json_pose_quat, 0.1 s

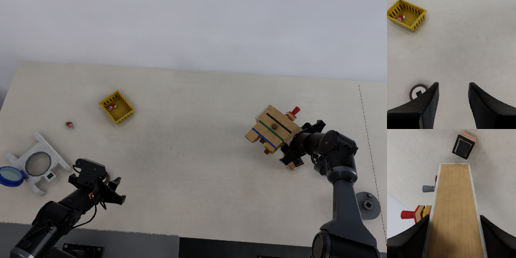R 388 -330 162, 42 11 -90, -70 66 -25, 63. L 235 215 161, 58 -20 -79, -33 -95 0, 39. Camera 71 -36 966, 39 2 -92, 6 -100 0
{"right": {"position": [0.388, -0.330, 0.162], "rotation": [0.221, -0.408, 0.885, -0.041], "gripper": 0.063}, "left": {"position": [0.235, 0.215, 0.161], "rotation": [0.055, 0.933, -0.156, 0.320], "gripper": 0.039}}

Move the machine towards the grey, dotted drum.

{"right": {"position": [0.401, -0.333, 0.179], "rotation": [0.258, -0.314, 0.913, 0.020], "gripper": 0.022}, "left": {"gripper": 0.038}}
